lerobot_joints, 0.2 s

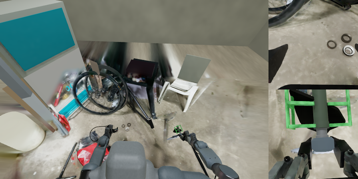R joints 13 -1 -86 83 74 1 -23, 447 -543 291, 65 24 -72, 35 -94 0, 32. L joints 70 -73 -23 -100 -15 37 0, 543 204 235, 79 -14 -59, -17 -98 0, 101. Camera -83 -20 1555, 68 0 -73, 2 -100 3
{"right_j1.pos": 12.8, "right_j2.pos": -1.2, "right_j3.pos": -86.3, "right_j4.pos": 82.7, "right_j5.pos": 74.4, "right_j6.pos": 0.6, "right_j7.pos": -23.2, "right_grip.pos": 31, "left_j1.pos": 70.0, "left_j2.pos": -73.2, "left_j3.pos": -23.3, "left_j4.pos": -100.4, "left_j5.pos": -15.3, "left_j6.pos": 36.5, "left_j7.pos": 0.3, "left_grip.pos": 100}

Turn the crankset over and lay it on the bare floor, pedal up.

{"right_j1.pos": 11.8, "right_j2.pos": 0.2, "right_j3.pos": -87.7, "right_j4.pos": 82.9, "right_j5.pos": 83.6, "right_j6.pos": 3.1, "right_j7.pos": -14.0, "right_grip.pos": 0, "left_j1.pos": 70.0, "left_j2.pos": -73.2, "left_j3.pos": -23.3, "left_j4.pos": -100.4, "left_j5.pos": -15.3, "left_j6.pos": 36.5, "left_j7.pos": 0.3, "left_grip.pos": 100}
